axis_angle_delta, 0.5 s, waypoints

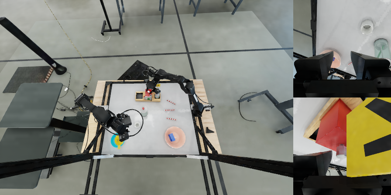R 189 3 118, -40 48 -78, -75 -66 -3, 40. L -183 154 246, -12 -41 -90, 93 28 -25, 35. Camera -295 0 1026, 42 2 -91, 0 -100 -3

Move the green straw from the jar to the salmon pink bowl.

right position: -0.1 0.0 2.3; rotation: 0.63 0.46 -0.63 0.2; gripper: 4.4
left position: 0.0 0.0 0.0; gripper: 3.5
